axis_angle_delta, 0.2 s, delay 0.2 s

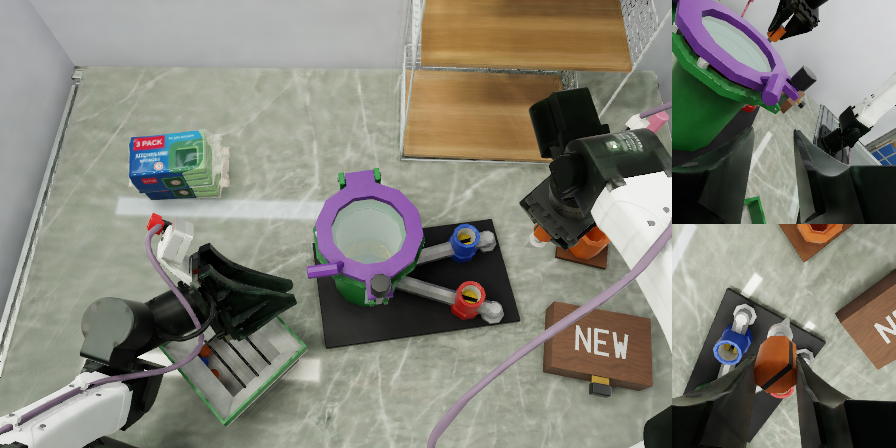R 345 -261 171, 31 -31 -90, -77 -64 -4, 30. L 231 96 194, 45 -89 13, -72 -27 64, 31. Camera 6 -4 869, 43 5 -90, 5 -100 -3

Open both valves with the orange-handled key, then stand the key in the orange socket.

right position: 2.3 -5.6 1.1; rotation: -0.10 -0.02 1.00 15.8; gripper: 0.0
left position: 0.0 0.0 0.0; rotation: -0.28 0.94 0.20 0.1; gripper: 3.2
